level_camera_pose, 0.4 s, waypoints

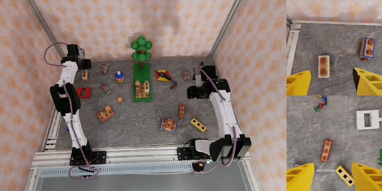R 292 740 460, -2 91 41, 100 0 5, 56. L -406 813 738, -9 78 62, 99 2 12, 61. Camera 956, 0 85 52, 100 0 0
R573685365498591541600500505056 L399703434491578562599502512061

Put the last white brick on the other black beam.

R573685365498591541600500505055 L392715432492586551599500515061
